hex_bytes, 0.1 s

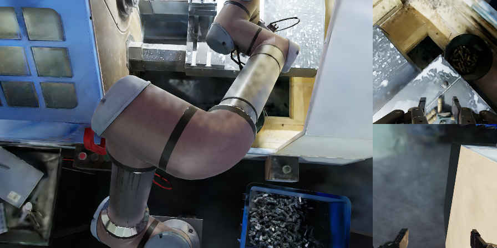R 760 616 178, 3 88 48, -100 1 5, 87. L 151 990 483, 14 99 -5, -73 7 -68, 40. Camera 1351, -5 97 22, 100 5 0

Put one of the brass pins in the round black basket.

8008008008008008000118008048227C07C27F7D3C
